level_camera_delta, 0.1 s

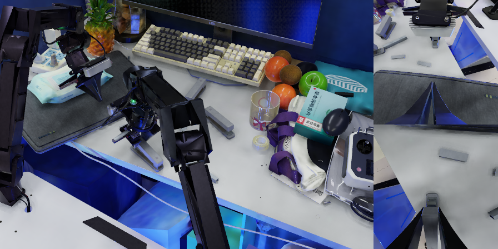R -132 991 982, -17 97 17, 75 2 67, 22. L -244 941 1108, 48 70 -52, -73 -1 -69, 0. Camera 1024, 0 69 73, 100 0 0

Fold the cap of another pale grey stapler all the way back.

R497479506520500516493 L500500500500500500500
